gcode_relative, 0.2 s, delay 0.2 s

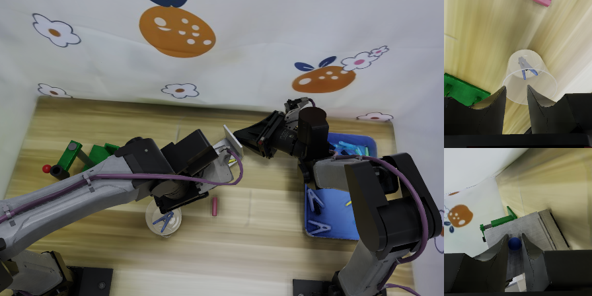R 363 -70 71, 49 79 -35, -20 -29 -94, 17. L 184 74 112, 10 -16 -98, -91 -42 -3, 27. Camera 8 -34 862, 37 1 -93, 5 -100 1

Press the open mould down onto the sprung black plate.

T1 G91 G1 X0.0 Y0.0 Z0.0 A0.0 B0.0 C0.0 S0.0
T2 G91 G1 X20.6 Y-16.9 Z-12.8 A-6.7 B-3.7 C2.2 S27.1
